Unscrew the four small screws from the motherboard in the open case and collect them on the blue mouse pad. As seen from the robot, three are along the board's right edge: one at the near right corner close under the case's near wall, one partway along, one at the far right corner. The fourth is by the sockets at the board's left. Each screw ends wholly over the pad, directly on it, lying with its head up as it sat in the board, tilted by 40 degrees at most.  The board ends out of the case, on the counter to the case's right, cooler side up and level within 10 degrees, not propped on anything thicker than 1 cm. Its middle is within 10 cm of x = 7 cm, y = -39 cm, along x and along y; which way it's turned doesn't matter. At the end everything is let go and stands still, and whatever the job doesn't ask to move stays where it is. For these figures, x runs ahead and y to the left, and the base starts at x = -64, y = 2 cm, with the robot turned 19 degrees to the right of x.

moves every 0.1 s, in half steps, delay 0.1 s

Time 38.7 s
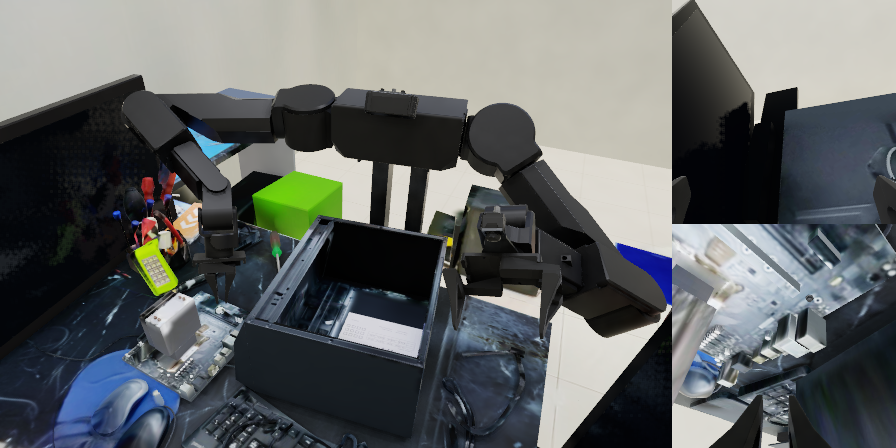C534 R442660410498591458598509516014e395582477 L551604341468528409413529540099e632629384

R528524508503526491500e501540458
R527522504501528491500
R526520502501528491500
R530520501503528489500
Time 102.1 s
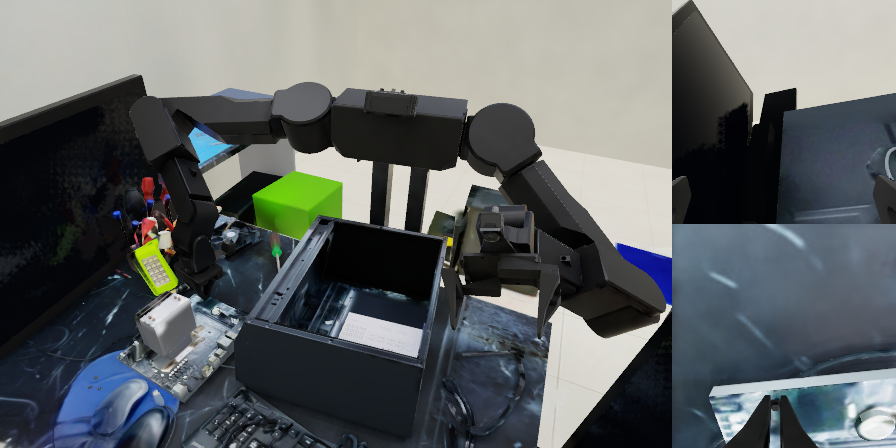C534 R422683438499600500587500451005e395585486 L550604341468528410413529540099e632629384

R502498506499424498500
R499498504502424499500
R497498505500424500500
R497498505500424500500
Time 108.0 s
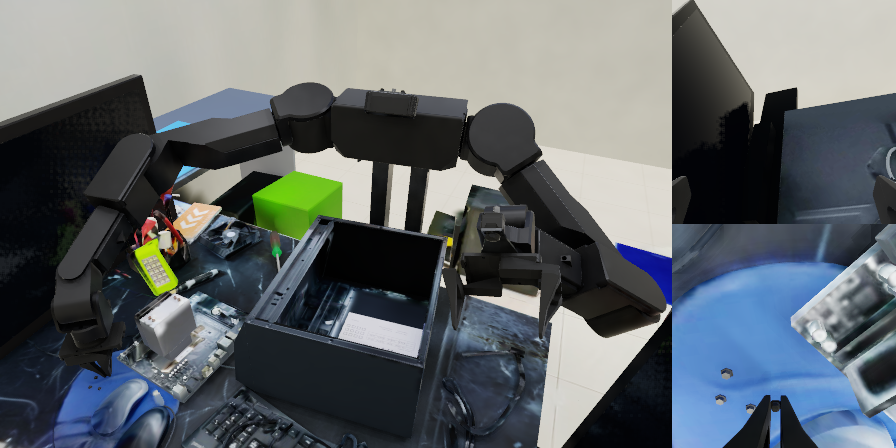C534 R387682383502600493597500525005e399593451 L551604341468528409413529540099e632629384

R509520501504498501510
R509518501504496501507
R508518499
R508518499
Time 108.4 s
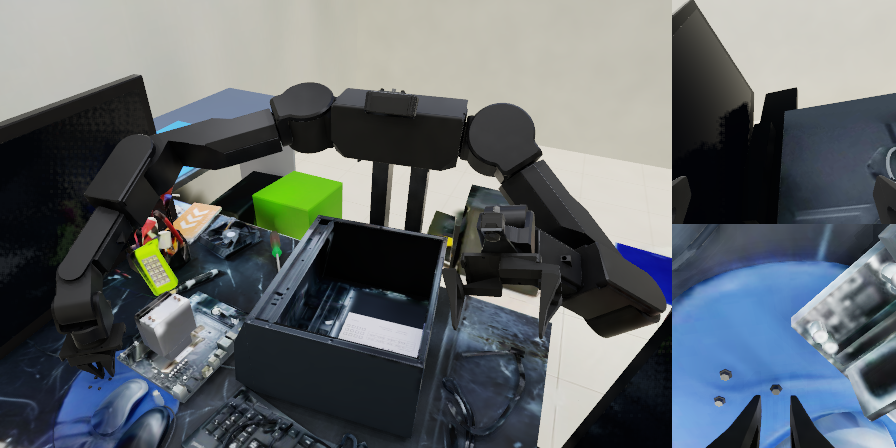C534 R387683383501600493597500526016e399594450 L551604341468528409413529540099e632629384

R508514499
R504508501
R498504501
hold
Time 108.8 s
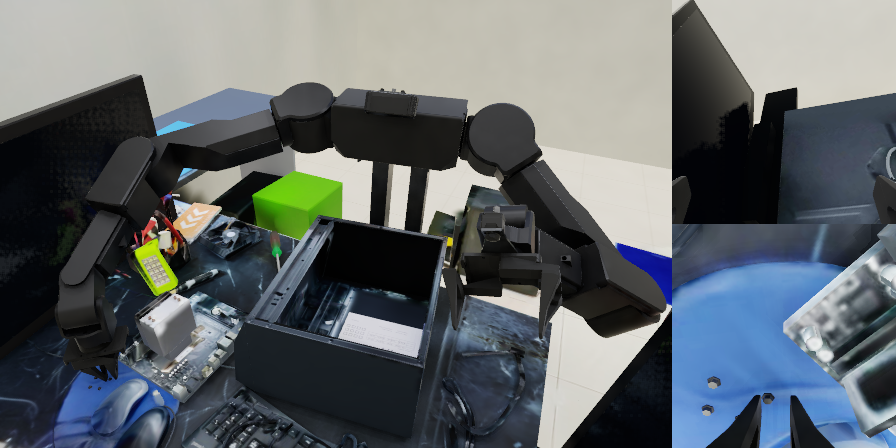C534 R388685383501600495596500526016e400595449 L551604341468528409413529540099e632629384

hold
hold
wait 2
R499464503
R497430503
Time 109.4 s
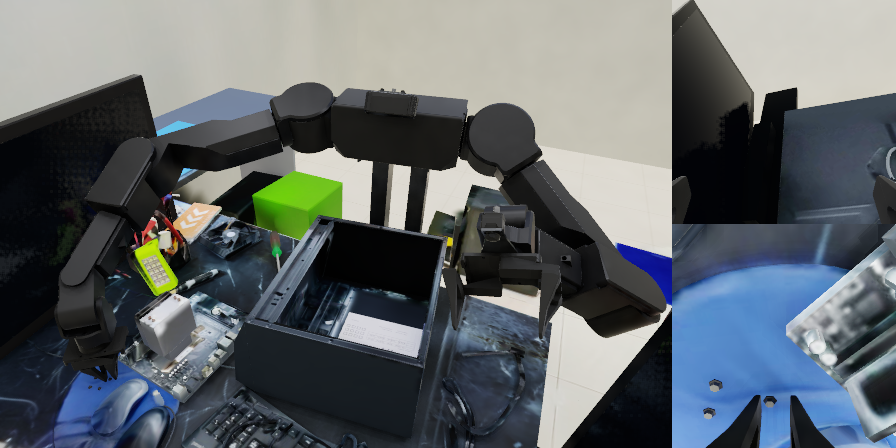C534 R388685384501600497596500527016e400593450 L551604341468528409413529540099e632629384

R487402504496500499524
R466394513494504500524
R461400523494504500535
R465404522494502500523
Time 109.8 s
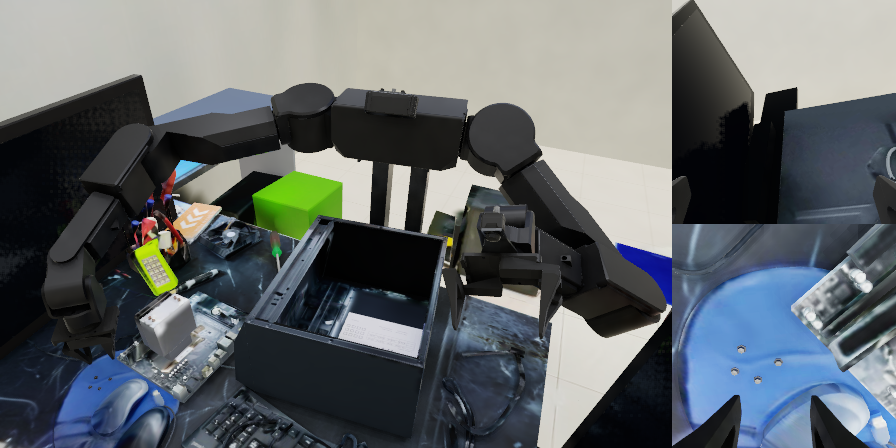C534 R385669386500600498596500527049e398588455 L551604341468528409413529540099e632629384

R480434511494502500512
R490466501493504498500
R499488504
R497490505
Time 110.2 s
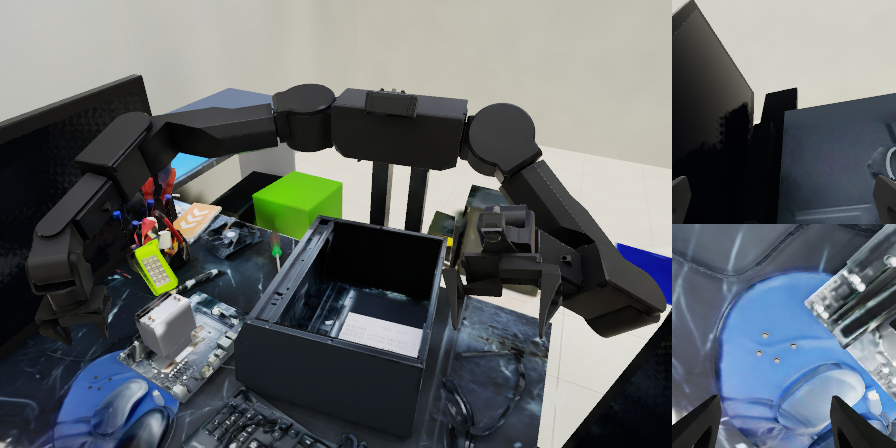C534 R383661387500600496596501527060e397584459 L551604341468528409413529540099e632629384

R496490506
R496490506
R496492506
R495494504
hold
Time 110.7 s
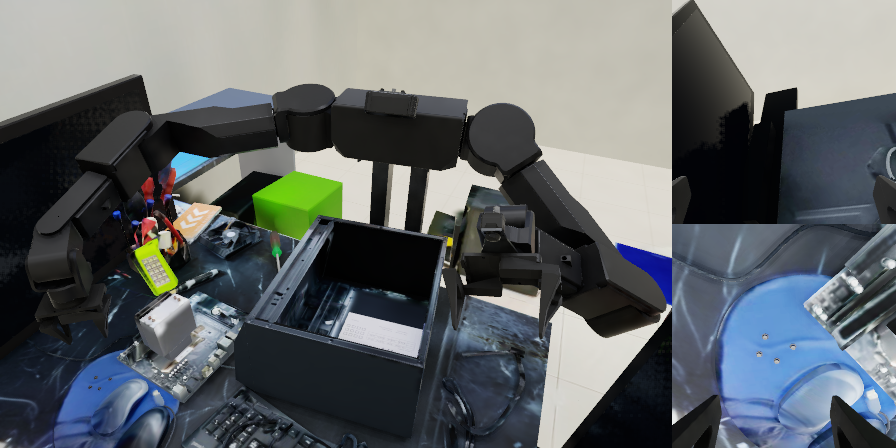C534 R382661388501600495597500526060e397584460 L551604341468528409413529540099e632629384

hold
hold
hold
hold
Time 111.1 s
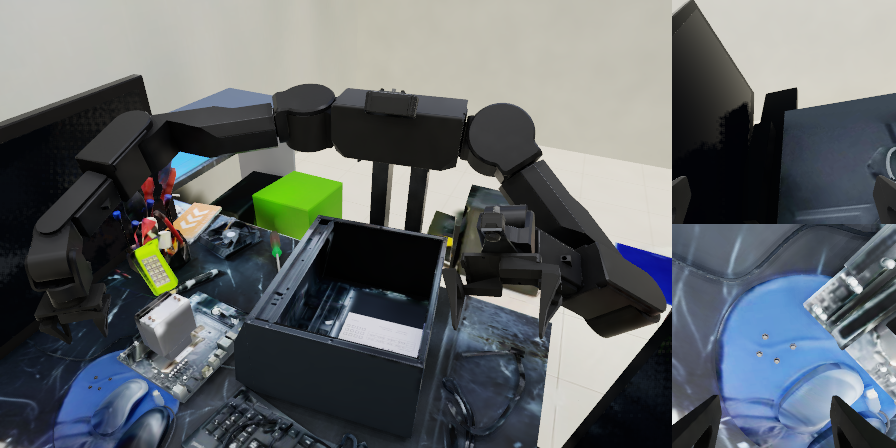C534 R382661388501600495597500526060e397584460 L551604341468528409413529540099e632629384

hold
hold
hold
hold
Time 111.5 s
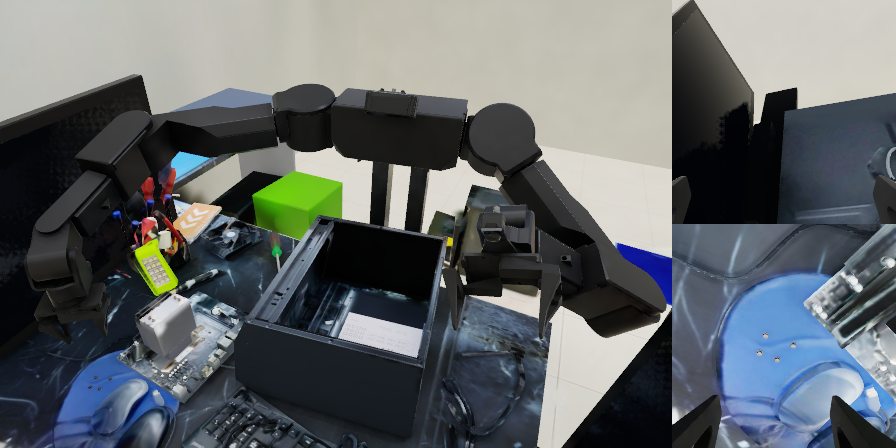C534 R382660388501600495597500526060e397584460 L551604341468528409413529540099e632629384

hold
hold
hold
hold
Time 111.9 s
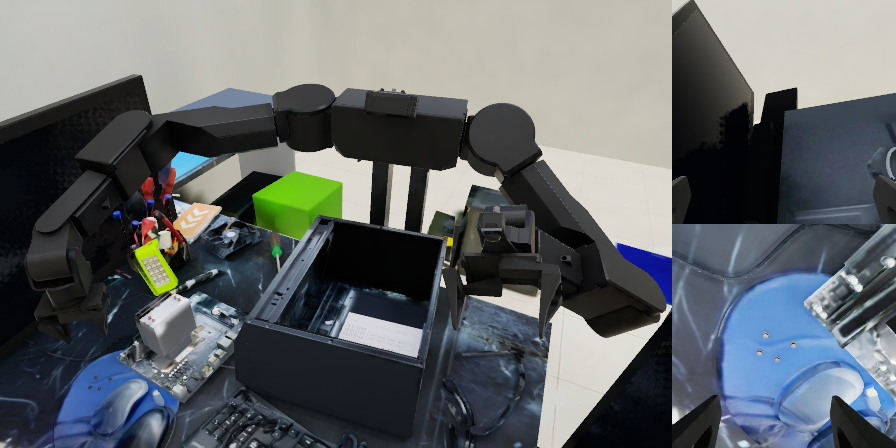C534 R382660388501600495597500526060e397584460 L551604341468528409413529540099e632629384

done
